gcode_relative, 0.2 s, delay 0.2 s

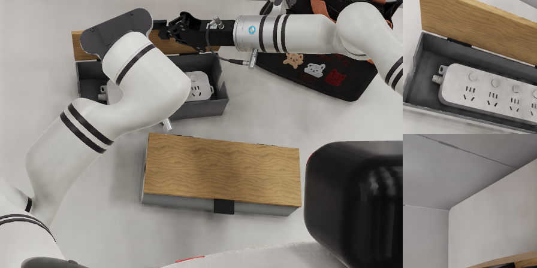R 497 97 183, 35 79 -51, 0 -54 -84, 0. L 383 107 135, 36 -17 -92, 27 -92 28, 0. Camera -2 196 863, 41 -19 -89, -9 -98 17

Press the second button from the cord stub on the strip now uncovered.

T1 G91 G1 X5.7 Y0.0 Z1.7 A-0.1 B-0.4 C-0.2 S0.0
T2 G91 G1 X2.5 Y-0.1 Z0.3 A-0.1 B0.0 C0.3 S0.0
